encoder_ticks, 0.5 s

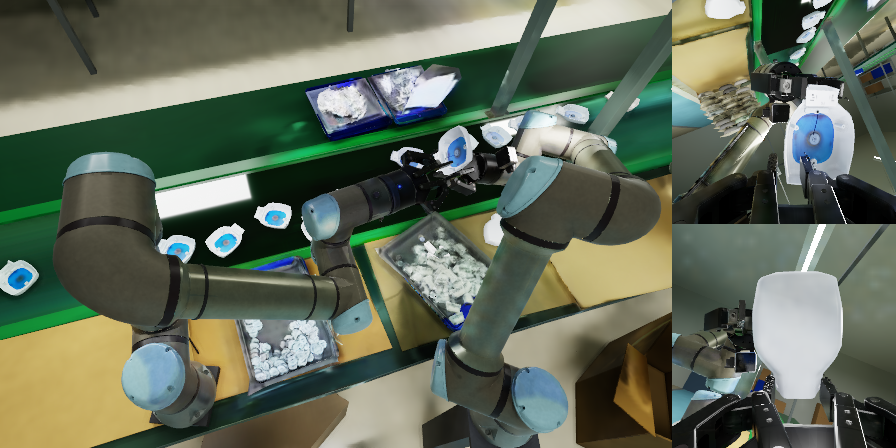R joints 72 -56 83 8 -43 -47, 466 -193 381, -29 88 39, 93 16 33, 45. L joints 17 -79 114 -208 -75 22, 389 -193 446, 53 -84 -12, 80 45 40, 24. Camera -156 17 1065, 54 2 -84, 5 -100 1
2862,1407,2990,2133,1564,1511,45,2241,1144,3348,-323,1190,2303,24

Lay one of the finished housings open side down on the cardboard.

2859,1407,2991,2118,1557,1520,5,2233,1109,3367,-306,1199,2302,24
